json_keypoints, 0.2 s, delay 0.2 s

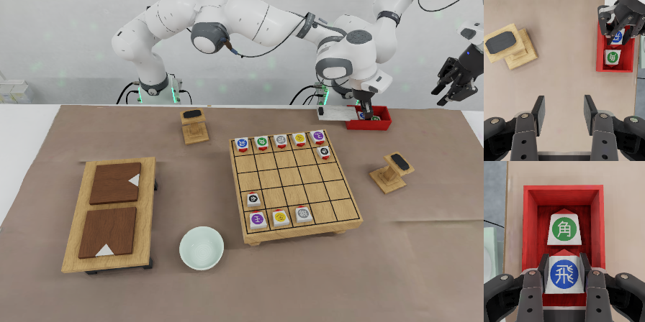R 229 425 43, 0 39 -92, 100 -2 -1, 35. L 362 536 253, -1 -21 -98, -100 0 1, 44. Camera 1052 -54 873, -59 1 -81, 0 100 2
{"right": {"points": [229.2, 378.2, 153.1, 201.2, 425.8, 43.0, 256.7, 424.7, 42.4]}, "left": {"points": [362.5, 561.6, 370.0, 330.0, 536.4, 252.9, 393.6, 536.4, 252.5]}}

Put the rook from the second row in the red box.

{"right": {"points": [228.1, 375.9, 150.1, 218.5, 424.3, 40.3, 238.6, 424.0, 40.2]}, "left": {"points": [362.5, 561.7, 370.0, 329.6, 536.3, 252.9, 393.9, 536.3, 252.6]}}
